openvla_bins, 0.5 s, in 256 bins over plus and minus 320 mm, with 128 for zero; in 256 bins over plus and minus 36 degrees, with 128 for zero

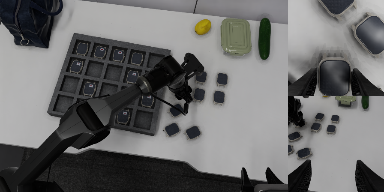R 265 184 674, 3 -59 81, 100 -1 -4, 47. L 123 -23 976, 22 21 95, 55 78 -30, 37. Camera 936, 0 -36 -93

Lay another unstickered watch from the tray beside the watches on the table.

128 128 128 128 128 128 123 128 128 128 127 128 128 123
